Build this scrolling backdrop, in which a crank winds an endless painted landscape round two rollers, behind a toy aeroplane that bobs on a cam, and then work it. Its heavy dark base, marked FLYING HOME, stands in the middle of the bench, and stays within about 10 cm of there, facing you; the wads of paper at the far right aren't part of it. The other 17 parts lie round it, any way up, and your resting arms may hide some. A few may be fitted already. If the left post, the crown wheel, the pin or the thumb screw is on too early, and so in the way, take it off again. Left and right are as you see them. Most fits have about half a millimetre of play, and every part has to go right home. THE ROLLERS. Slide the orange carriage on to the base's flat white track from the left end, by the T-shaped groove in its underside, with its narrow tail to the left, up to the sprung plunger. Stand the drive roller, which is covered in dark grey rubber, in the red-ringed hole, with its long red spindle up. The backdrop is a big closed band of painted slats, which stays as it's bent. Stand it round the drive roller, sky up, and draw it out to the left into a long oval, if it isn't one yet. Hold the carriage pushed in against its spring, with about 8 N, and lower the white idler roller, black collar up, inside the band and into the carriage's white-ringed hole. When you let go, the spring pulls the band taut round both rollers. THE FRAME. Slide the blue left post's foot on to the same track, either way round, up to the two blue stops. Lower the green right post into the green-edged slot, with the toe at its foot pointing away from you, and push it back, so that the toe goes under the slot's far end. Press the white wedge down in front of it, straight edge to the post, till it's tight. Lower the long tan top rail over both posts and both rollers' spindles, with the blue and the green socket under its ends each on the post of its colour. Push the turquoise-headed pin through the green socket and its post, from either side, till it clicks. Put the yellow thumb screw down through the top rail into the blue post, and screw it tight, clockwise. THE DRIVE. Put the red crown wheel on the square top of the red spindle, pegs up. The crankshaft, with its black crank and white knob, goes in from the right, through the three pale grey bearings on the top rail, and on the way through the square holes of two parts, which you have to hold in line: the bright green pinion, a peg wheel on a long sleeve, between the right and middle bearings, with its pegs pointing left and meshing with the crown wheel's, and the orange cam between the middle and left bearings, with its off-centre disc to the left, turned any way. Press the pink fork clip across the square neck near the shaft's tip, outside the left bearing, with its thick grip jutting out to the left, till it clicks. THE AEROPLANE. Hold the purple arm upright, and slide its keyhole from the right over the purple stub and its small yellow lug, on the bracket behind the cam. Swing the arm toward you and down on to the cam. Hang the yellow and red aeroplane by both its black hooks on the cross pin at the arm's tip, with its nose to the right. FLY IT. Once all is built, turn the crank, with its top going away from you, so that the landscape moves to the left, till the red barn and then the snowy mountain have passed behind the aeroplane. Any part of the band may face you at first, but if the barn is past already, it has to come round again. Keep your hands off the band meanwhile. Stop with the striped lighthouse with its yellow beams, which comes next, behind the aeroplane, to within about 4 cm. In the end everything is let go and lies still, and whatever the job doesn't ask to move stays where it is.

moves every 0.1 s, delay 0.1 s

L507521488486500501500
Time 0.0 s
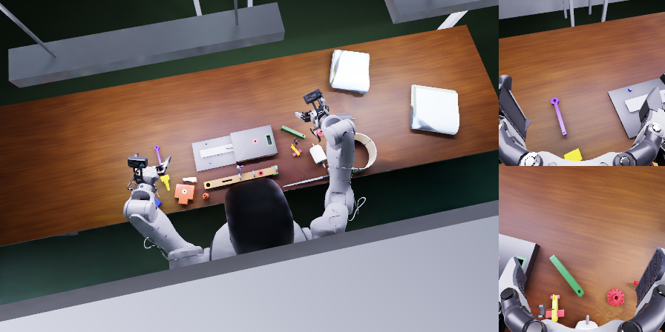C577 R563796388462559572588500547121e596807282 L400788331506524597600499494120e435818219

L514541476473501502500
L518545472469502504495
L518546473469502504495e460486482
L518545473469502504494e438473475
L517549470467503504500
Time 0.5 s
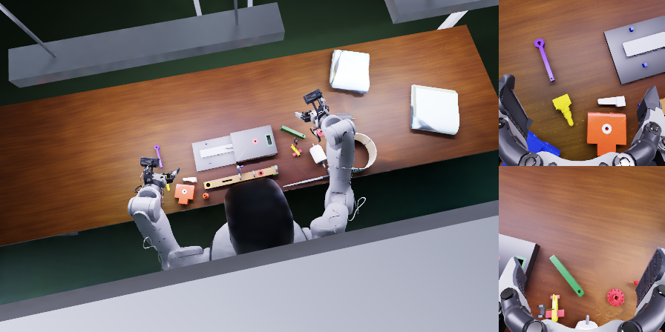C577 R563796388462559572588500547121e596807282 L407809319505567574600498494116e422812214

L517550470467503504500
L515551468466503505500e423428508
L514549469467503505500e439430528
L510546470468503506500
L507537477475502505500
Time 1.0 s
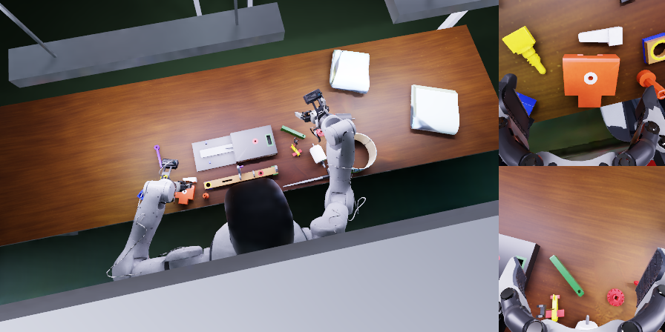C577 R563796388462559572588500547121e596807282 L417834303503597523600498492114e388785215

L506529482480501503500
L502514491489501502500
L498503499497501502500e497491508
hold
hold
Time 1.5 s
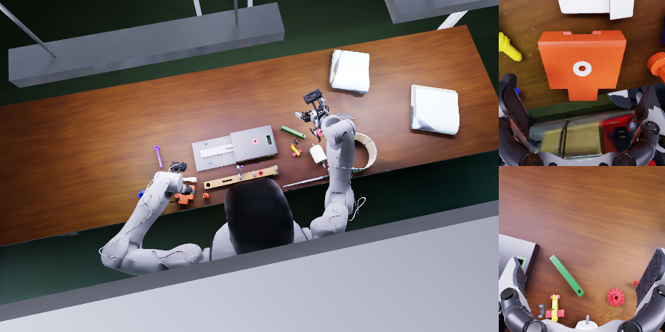C577 R563796388462559572588500547121e596807282 L419844297500600500599500490114e383774228

hold
hold
L500515499
L500529498
L501524495
L502519496e499497502
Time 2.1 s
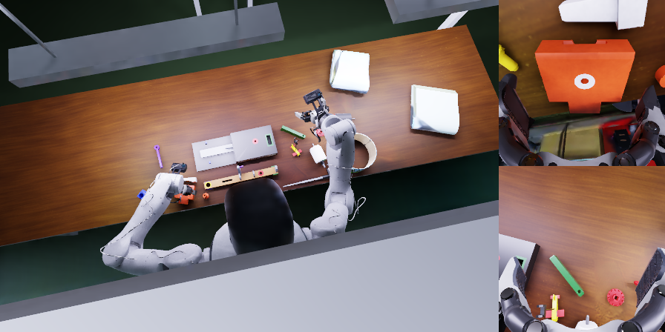C577 R563796388462559572588500547121e596807282 L419850297500600501600500490114e383775228

L501520499e499496504
L498514498
L500505499500500499462
L501500501500500499462
L500500500500500500475
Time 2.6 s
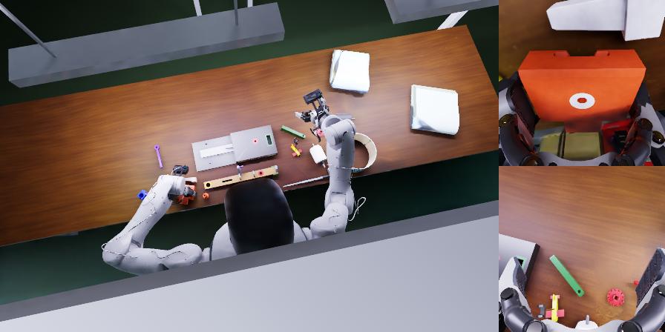C577 R563796388462559572588500547121e596807282 L419856296500600501600500490100e383775229

L500500500500500500477
L501500500500500500477
L501500500500500500477
L500491500
L500483500
L500477502
L500477502e494483503
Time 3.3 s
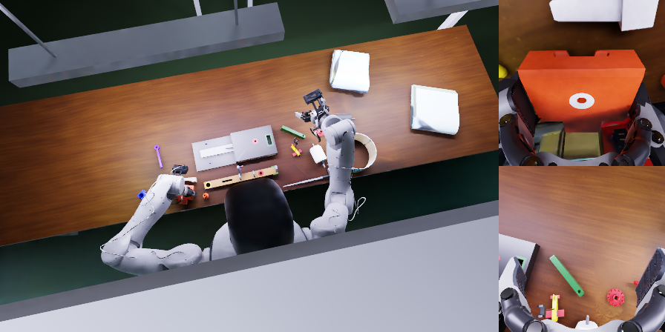C577 R563796388462559572588500547121e596807282 L419852296500600500600500490100e382773229

L500486502e495486503
L498495502
hold
hold
hold
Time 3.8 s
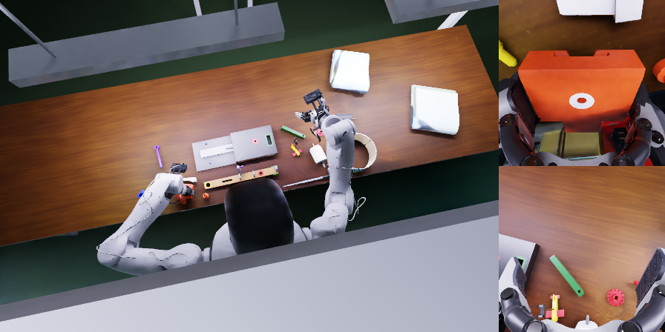C577 R563796388462559572588500547121e596807282 L419848296500600500600500490100e381770230

L502491517500513500490
L504482535500527500490
L505484547501530500490
L505491546501529500490
L506498544501529500490e513495540
L505500544501529500490e515492540
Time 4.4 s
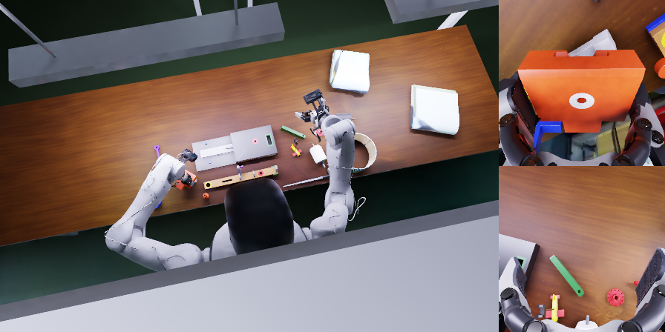C577 R563796388462559572588500547121e596807282 L422843314501600500583499444100e386773244

L504504544500529501490
L505507544500529501490
L505512542500528500490
L504515541500526500490e526493536
L503518532500520500490e524492530
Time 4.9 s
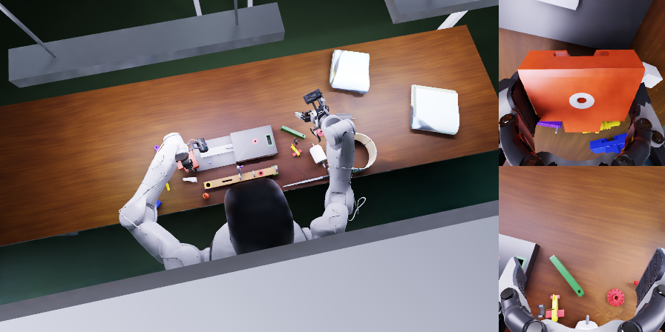C577 R563796388462559572588500547121e596807282 L424847336502600500540499408099e396772263

L500517525500516502490
L499511513500508501490
L502503504e504496505
hold
L498499500
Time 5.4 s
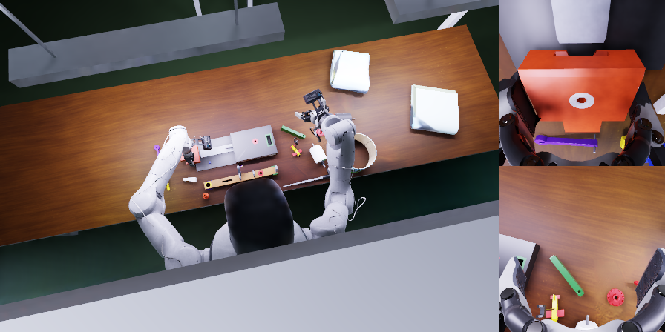C577 R563796388462559572588500547121e596807282 L425852344501600500522500402099e404770271

hold
hold
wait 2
L501504500
L501509499
L504507500
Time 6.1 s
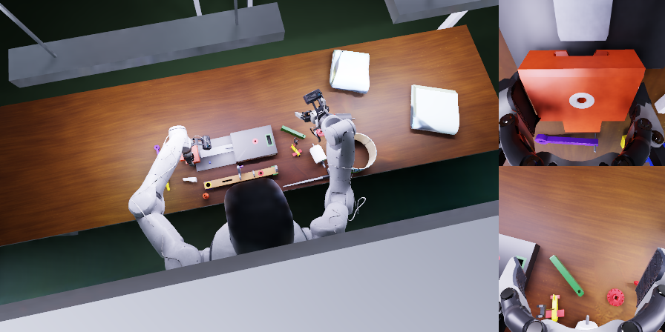C577 R563796388462559572588500547121e596807282 L425853344501600500522500403099e404769272

L508503500
L509501502e503491506
L508501502e502489507
L505500501
L505500501
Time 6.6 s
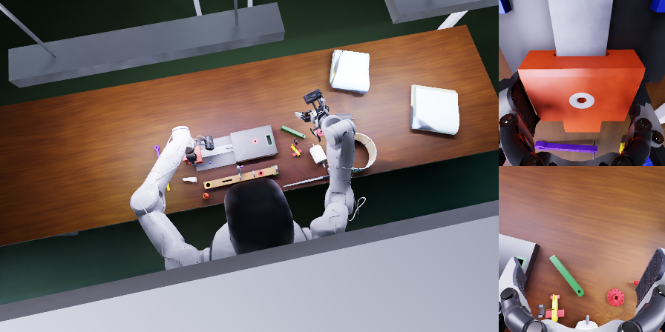C577 R563796388462559572588500547121e596807282 L428854345501600500523500403099e405768274

L507500502
L507500502
L503500501e501493503
Le500493502
hold
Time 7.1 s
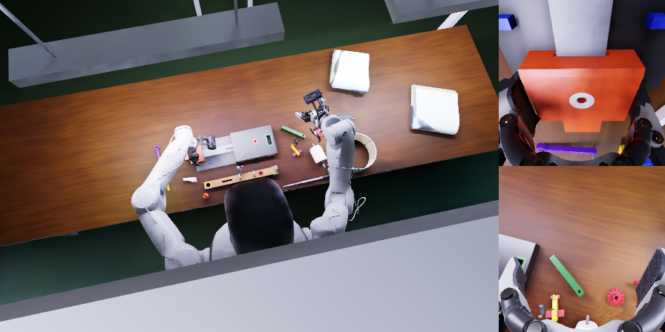C577 R563796388462559572588500547121e596807282 L430854345501600500522500403099e406767275

hold
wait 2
L507500501
L513500502
L515500503
L508500502
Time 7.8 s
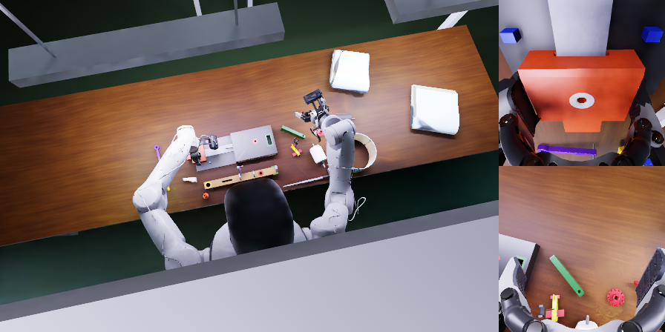C577 R563796388462559572588500547121e596807282 L433854346501600500522500403099e407766276

L506500501
L507500501e503492505
L509500501e504491506
L508500502
L507500502
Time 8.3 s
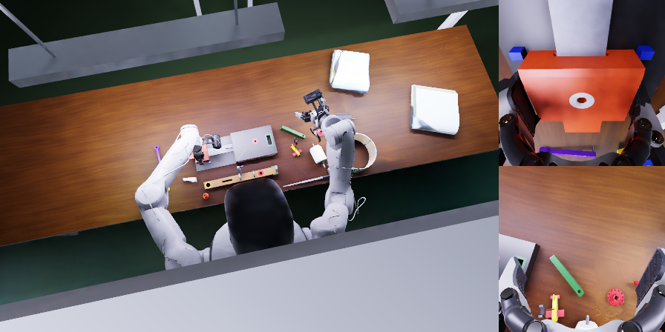C577 R563796388462559572588500547121e596807282 L437854347501600500522500403099e410765278

L507500501
L504500500
hold
hold
hold
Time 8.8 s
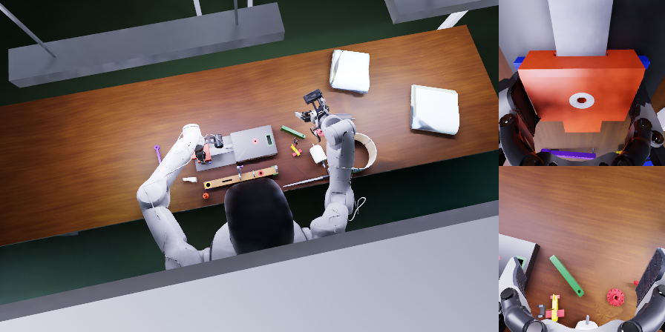C577 R563796388462559572588500547121e596807282 L439854347501600500522500403099e411765279

L500500500500500500514
L500500500500500500513
L500500500500500500510
hold
hold
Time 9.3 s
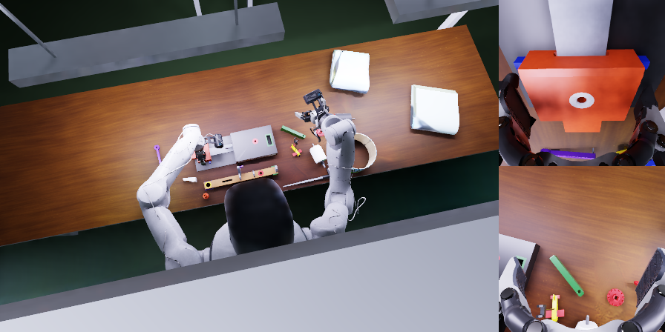C577 R563796388462559572588500547121e596807282 L439854347501600500523500403111e411764279

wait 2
L500492500
L500484500
L498480501
L498480501
L492476500498487496460
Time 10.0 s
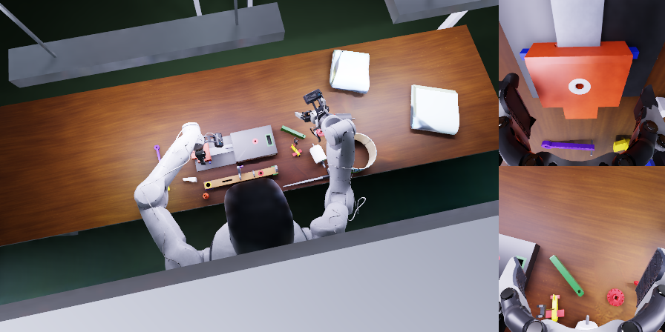C577 R563796388462559572588500547121e596807282 L439849347501600499522499402111e409762278

L486473499496475492460
L480481500495470492460
L482489499494469491470e490492494
L483495498494469491465e490495493
L479497499494469492476
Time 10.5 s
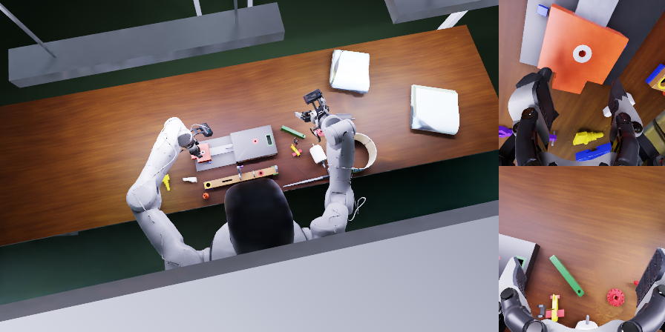C577 R563796388462559572588500547121e596807282 L435839345518598495563484424050e404758276

L482500497494469491471
L483503497494469491480
L484505497494469491474
L485507497494469490483
L486510497494470490495
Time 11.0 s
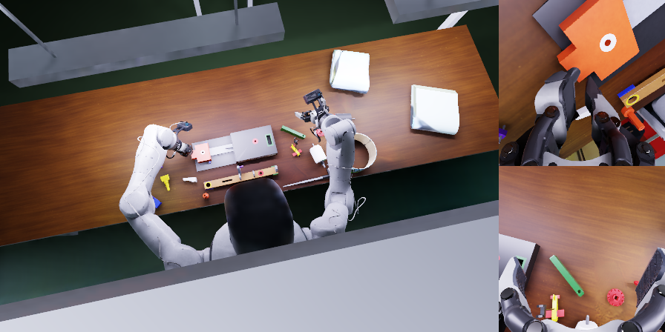C577 R563796388462559572588500547121e596807282 L427840345536593499590465472002e399760270

L485513497493469491500
L490522498494474492500
L494530498496478493500
L504521499498488496500
L510507500499497499500
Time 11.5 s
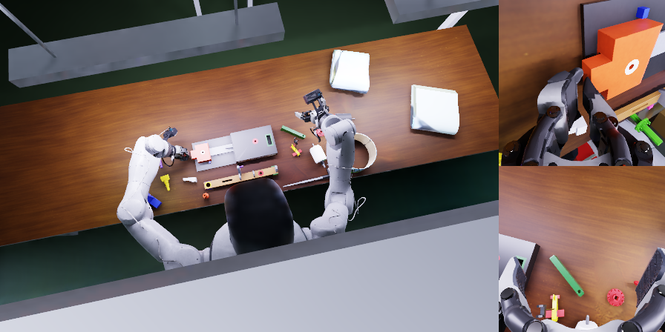C577 R563796388462559572588500547121e596807282 L423849344547588510586452518000e395766264

L519499505
L524499506
L529499507
L532499508
L530498507
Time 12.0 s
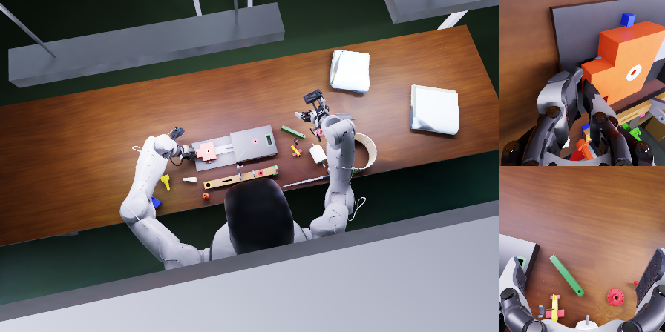C577 R563796388462559572588500547121e596807282 L434850346547588510585452520000e397768266

L525498506
L519498506
L516499505
L509499503
L503499501
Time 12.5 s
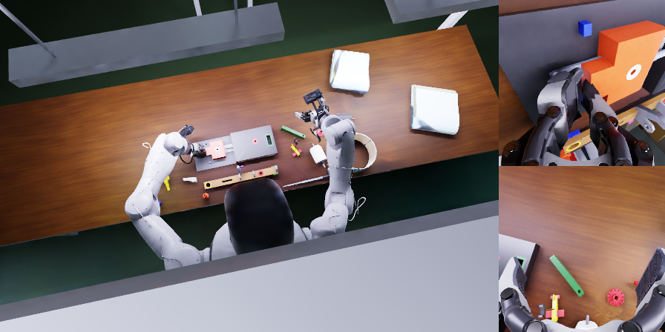C577 R563796388462559572588500547121e597806282 L444850348547588510585452519000e400768269

hold
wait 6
R516514501496493490489 L490491498
R532528502493486479489 L480483496
R544533504492485475488e541465507 L470468490510500507500
R543532504491484475494e539461508 L468458483519500513500
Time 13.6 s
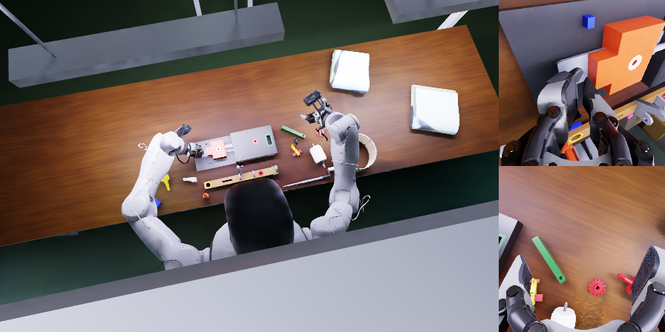C577 R570804388464570562579487559110e602801284 L439845347546588513586453518000e396766265

R548533503491485473486 L468452477522501514500
R545531504491485475489 L469453477521502514500
R542532504491484476483e510473513 L469453477519501513500
R541531504491485476488e508474512 L469453477518500512500e484485442
R544531503492485475491 L469454478516499512500e490486444
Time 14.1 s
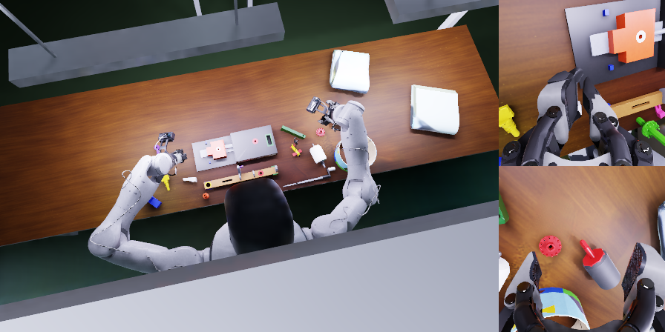C577 R591821390486590541546469583088e612786289 L422822337523586546596472504000e379753236

R541530503492484476500 L469455477515498511500
R544530502491485475500 L469455477514498510500
R554531502490483471500e502438521 L467454478514498510500
R556529501491484472500e494447522 L468455479513499509500
R557526500492485473500e488460520 L469457480513499509500
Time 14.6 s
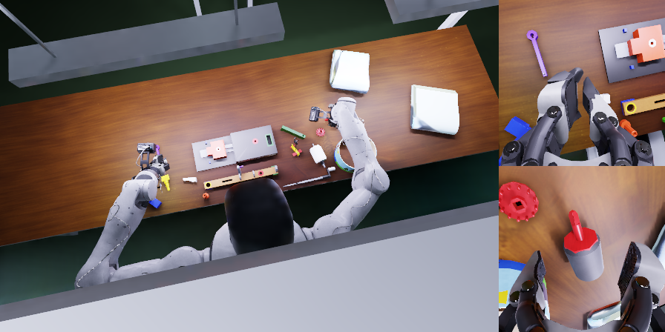C577 R603835392506595531515469594082e615770295 L408801327508575566599488502000e378745210

R546514500494490480500e490473514 L474464484511500508500
R526502501497496489500e494484508 L480472486509501506500
R506497502 L489485493505500503500
R499498502 L495496498
hold
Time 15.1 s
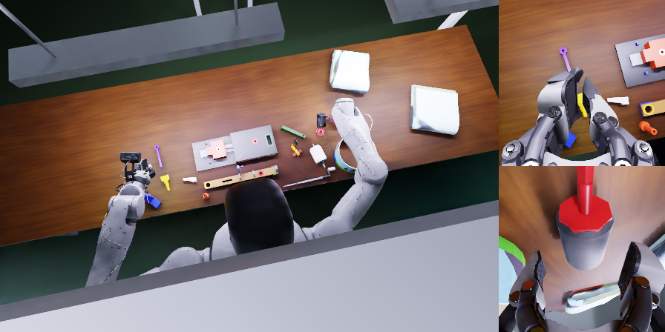C577 R617841392525593526496475597082e612759300 L396785319500563578600499501000e383741192

Le500495500
Le500495500
hold
hold
hold
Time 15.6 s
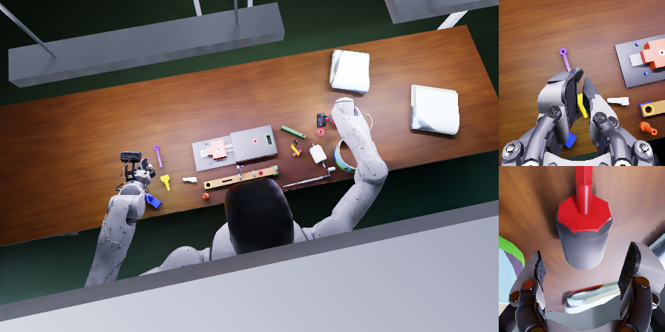C577 R617841392525593526496475597082e611760301 L396785319500563578600500500000e383740192

R503514504
R507527507500500501500
R506522503
R505517502
R504518505
R503515502
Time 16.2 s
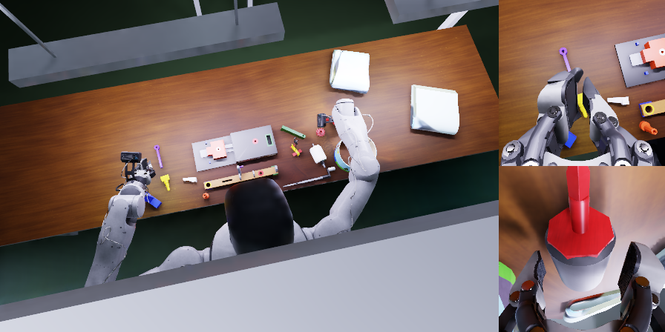C577 R619848395524593526496474596082e607763304 L396785319500563578600500500000e383740192

R501506500500501499464e495497504
R500501500500500500464e498494502
R502498500500499499477
R501499500500500500482
R501500500500501500482
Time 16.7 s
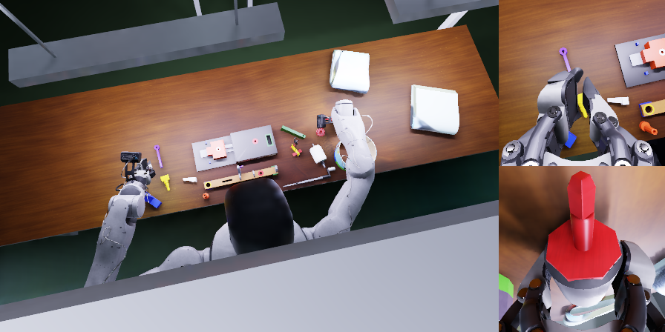C577 R620852395524593526496474597065e604763305 L396785319500563578600500500000e383740192

R501500500500501500482
R499492500
R499483500
R500477501
R501476501
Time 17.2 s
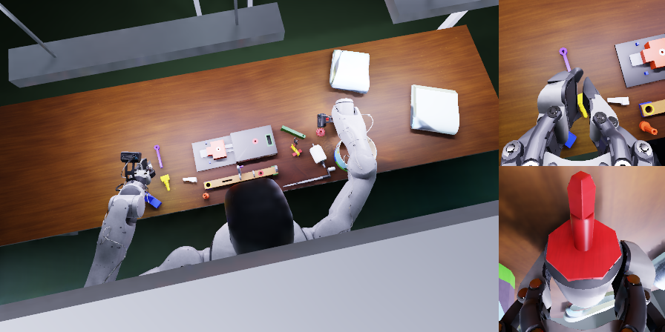C577 R620848395525594525496475597065e605761305 L396785319500563578600500500000e383740192

R501486501
R501495501
Re499495501
Re499495501
R501498501
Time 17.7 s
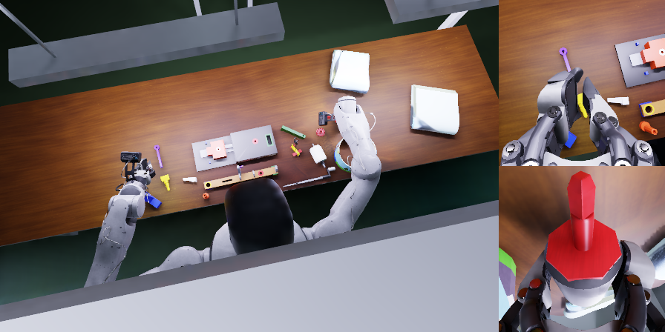C577 R620844395524594525497475597065e607758304 L396785319500563578600500500000e383740192

R499499501
hold
hold
hold
hold
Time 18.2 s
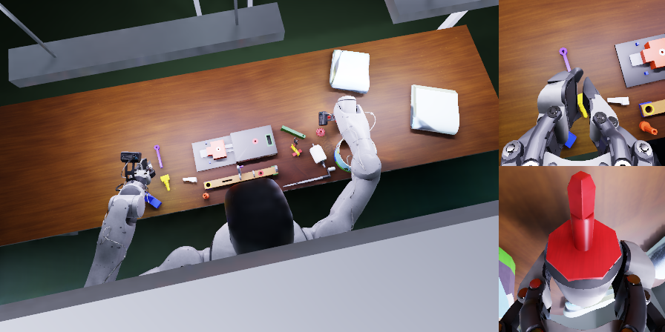C577 R620844395524594525497475597065e608758304 L396785319500563578600500500000e383740192

hold
R480481496502502507490
R460463491504504515490
R448457490506505520490
R446463488507506521490
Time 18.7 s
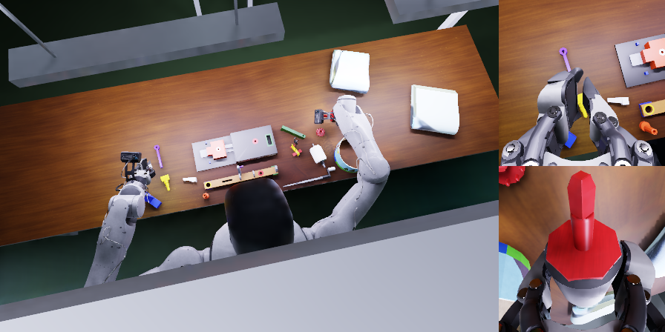C577 R609835392513595528505472596065e613754300 L396785319500563578600500500000e383740192

R442471486507506522490
R442475485506506523490
R441479484506506523490
R440481484507506523490
R438485482506506523490
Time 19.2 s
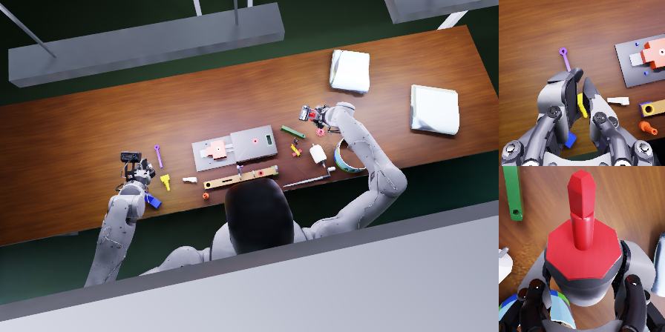C577 R577822386478589540530467590065e623752290 L396785319500563578600500500000e383740192

R438489481505506523490
R437492481506506524490
R436495481506506524490
R436500480505506523490
R435503480505505523490e495521504
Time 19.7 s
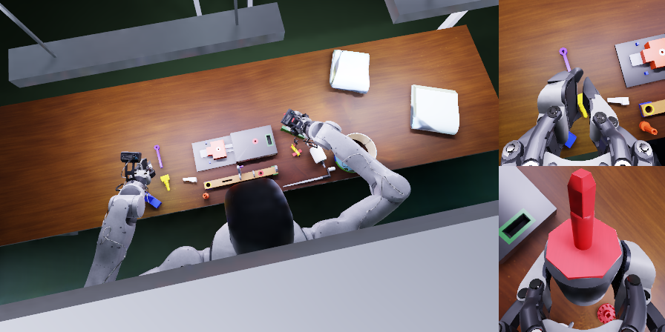C577 R544816378449566555555475580065e626756285 L396785319500563578600500500000e383740192

R434509479505505524490e490527509
R434514478505505524490
R439521478504504521490
R444523480503503519490
R459526484501502514490
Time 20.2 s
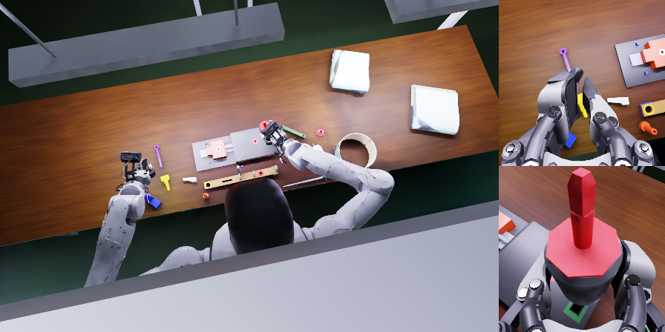C577 R516818371436536567569491571065e620768291 L396785319500563578600500500000e383740192

R470526488501502509490
R485515495501502505490
R493506497e496510498
hold
hold
